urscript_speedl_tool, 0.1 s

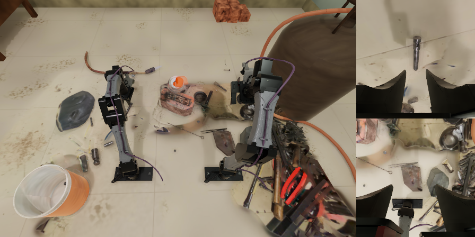R 314 635 470, 0 86 50, 100 -1 2, 87. L -328 872 630, 5 99 15, 98 -1 -22, 41. Camera 944, 1 86 51, 100 -2 0

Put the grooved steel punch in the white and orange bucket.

speedl(in_tool([0.000, 0.000, 0.000, 0.00, 0.00, 0.00]), a=5) # right
rq_move(0) # right
speedl(in_tool([-0.027, -0.005, 0.105, 0.00, 0.03, 0.18]), a=5) # left
rq_move(134) # left
